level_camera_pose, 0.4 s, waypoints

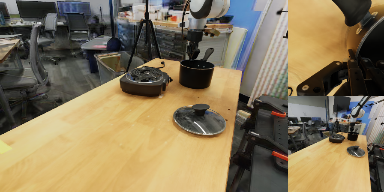R 255 246 882, 0 100 -1, 8 -1 -100, 4. Camera 331, 1 45 89, 100 -1 0
R564562471500600499508499400004

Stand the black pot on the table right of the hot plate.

R564562471499600500507500400035
